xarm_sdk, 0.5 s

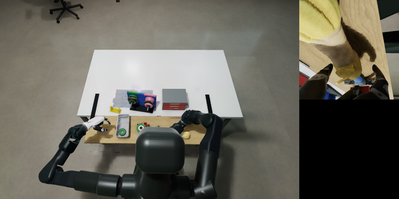R 398 -112 23, 29 35 -89, -90 41 -14, 77, tips 8 76 177, 7 169 187, -5 90 119, -23 94 124, -42 95 121. L 368 326 175, -14 -48 -87, 97 -24 -2, 39, tips -14 106 165, -14 169 173, 1 110 113, 22 112 112, 38 116 113. Camera -89 12 1257, 53 4 -85, 4 -100 -1
right.set_servo_cartesian([398.1, -111.7, 23.5, -171.4, 25.6, -110.5])
right.set_gripper_position(722)
right.move_thumb(7.8, 76.2, 176.8)
right.move_index(7.3, 169.3, 186.9)
right.move_middle(-4.5, 90.0, 119.5)
right.move_ring(-23.4, 94.1, 124.4)
right.move_little(-42.0, 95.4, 121.2)
left.set_servo_cartesian([367.8, 325.9, 175.1, -178.4, 29.8, 76.6])
left.set_gripper_position(358)
left.move_thumb(-14.0, 106.2, 165.2)
left.move_index(-13.8, 169.2, 173.0)
left.move_middle(1.0, 109.8, 112.6)
left.move_ring(21.6, 111.8, 112.4)
left.move_little(37.8, 115.5, 112.8)

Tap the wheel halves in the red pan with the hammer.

right.set_servo_cartesian([398.7, -105.8, 16.2, -171.6, 26.2, -110.0])
right.set_gripper_position(493)
right.move_thumb(7.8, 81.3, 176.1)
right.move_index(7.9, 155.2, 189.3)
right.move_little(-41.9, 95.4, 121.0)
left.set_servo_cartesian([367.8, 325.7, 175.2, -178.5, 29.8, 76.6])
left.set_gripper_position(388)
left.move_thumb(-14.0, 106.4, 165.1)
left.move_index(-13.8, 168.7, 173.0)
left.move_little(37.8, 115.5, 112.7)
